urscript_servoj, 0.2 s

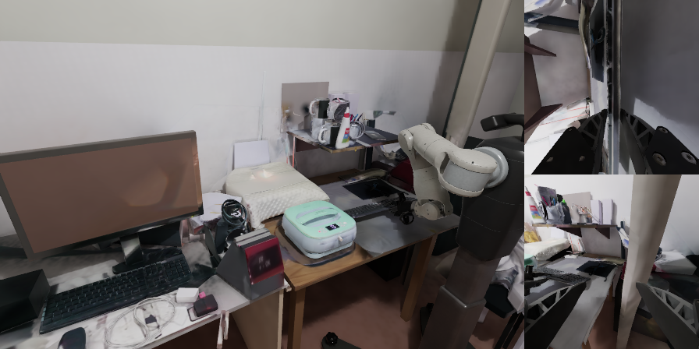R joints -124 -78 164 -125 26 30 76, 250 -408 258, 90 35 -26, 36 -93 1, 82. L joints -10 -108 67 -117 -120 11 88, 381 48 60, 89 5 -46, -46 -3 -89, 19. Camera -473 1065 744, 85 -34 -40, -37 -93 0
servoj([-2.1659, -1.3616, 2.8597, -2.1825, 0.4519, 0.5317, 1.3182]) # right
rq_move(0) # right
servoj([-0.1796, -1.8838, 1.1623, -2.0362, -2.0968, 0.1860, 1.5348]) # left
rq_move(197) # left

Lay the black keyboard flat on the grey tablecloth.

servoj([-0.1930, -1.8655, 1.1519, -2.0386, -2.0898, 0.2079, 1.4529]) # left
rq_move(130) # left
